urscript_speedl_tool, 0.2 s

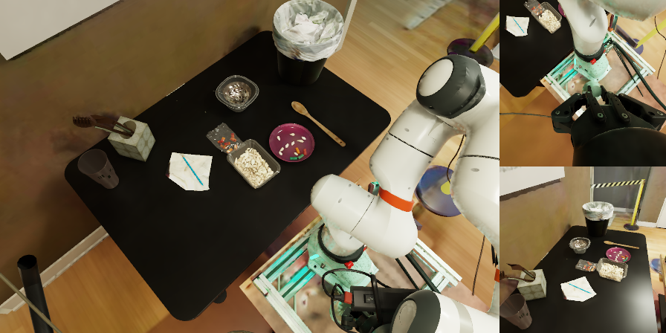R 266 821 50, 3 89 45, 100 0 -7, 27. Camera 1152, 0 89 46, 100 0 0

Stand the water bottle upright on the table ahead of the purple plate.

speedl(in_tool([-0.001, 0.001, -0.001, 0.00, 0.00, 0.00]), a=5)
rq_move(220)
